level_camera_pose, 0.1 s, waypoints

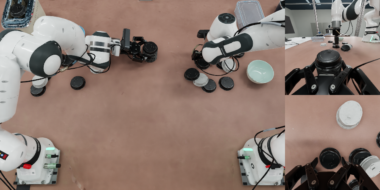R 331 1023 595, -1 100 0, 100 1 2, 88. L 37 977 643, 98 22 0, 0 1 -100, 89. Camera 1034, -1 93 36, 100 1 0
R583756399499600500600501502088 L509744411598522500500501400089

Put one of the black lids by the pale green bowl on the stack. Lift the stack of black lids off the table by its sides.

R583755399500600499600500502049 L510744411597522501501500400087
